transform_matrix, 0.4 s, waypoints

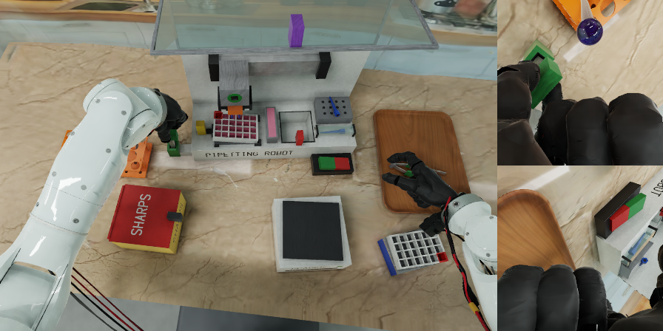R 476 -291 74, 20 90 -38, -80 37 47, 69, tips -53 -97 187, -34 -191 208, -24 -119 108, -11 -113 98, 0 -120 88. L 534 223 92, -27 8 -96, 96 3 -27, 9, tips -31 140 199, -26 151 188, -32 128 106, -16 126 95, -5 130 83. Camera 164 13 777, 41 3 -91, 9 -100 1
right matrix: -0.564 -0.802 0.198 0.476 -0.215 0.374 0.902 -0.291 -0.798 0.466 -0.383 0.074; gripper: 0.069; thumb: -0.053 -0.097 0.187; index: -0.034 -0.191 0.208; middle: -0.024 -0.119 0.108; ring: -0.011 -0.113 0.098; little: 0.000 -0.120 0.088
left matrix: -0.011 0.963 -0.271 0.534 0.996 0.035 0.081 0.223 0.087 -0.269 -0.959 0.092; gripper: 0.009; thumb: -0.031 0.140 0.199; index: -0.026 0.151 0.188; middle: -0.032 0.128 0.106; ring: -0.016 0.126 0.095; little: -0.005 0.130 0.083

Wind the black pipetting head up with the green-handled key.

right matrix: -0.563 -0.802 0.198 0.476 -0.215 0.374 0.902 -0.290 -0.798 0.466 -0.383 0.074; gripper: 0.068; thumb: -0.053 -0.097 0.188
left matrix: -0.014 0.962 -0.273 0.534 0.996 0.037 0.080 0.223 0.087 -0.271 -0.959 0.081; gripper: 0.000
